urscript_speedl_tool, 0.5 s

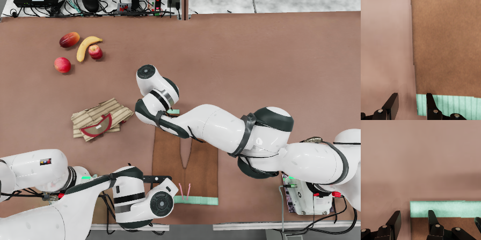R -139 1011 438, 0 100 0, 100 0 -3, 40. L -149 1013 16, -23 97 6, 97 23 0, 39. Camera 1036, -2 93 36, 100 2 0

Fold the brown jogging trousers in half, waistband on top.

speedl(in_tool([0.000, 0.001, 0.000, 0.00, 0.00, 0.00]), a=5) # right
rq_move(141) # right
speedl(in_tool([0.000, 0.000, 0.000, 0.00, 0.00, 0.00]), a=5) # left
rq_move(142) # left
